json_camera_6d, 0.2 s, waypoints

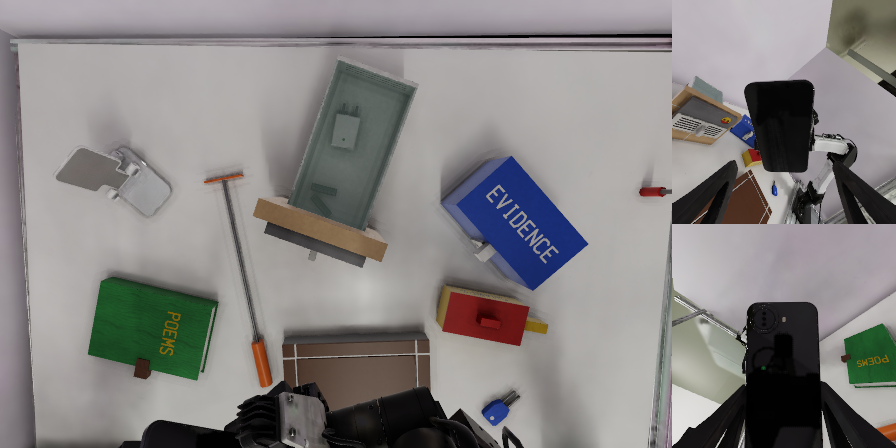R -92 233 331, -96 27 0, -18 -64 75, 72. L -148 262 335, 76 -60 -26, 26 65 -72, 94. Camera 599, -2 8 -100
{"right": {"position": [-0.092, 0.233, 0.331], "rotation": [-0.203, -0.718, -0.665, -0.175, -0.642, 0.747], "gripper": 0.072}, "left": {"position": [-0.148, 0.262, 0.335], "rotation": [-0.599, -0.477, -0.643, 0.257, 0.646, -0.719], "gripper": 0.094}}

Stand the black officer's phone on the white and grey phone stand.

{"right": {"position": [-0.085, 0.240, 0.319], "rotation": [-0.199, -0.697, -0.689, -0.206, -0.658, 0.725], "gripper": 0.058}, "left": {"position": [-0.147, 0.263, 0.317], "rotation": [-0.633, -0.451, -0.629, 0.225, 0.671, -0.707], "gripper": 0.094}}
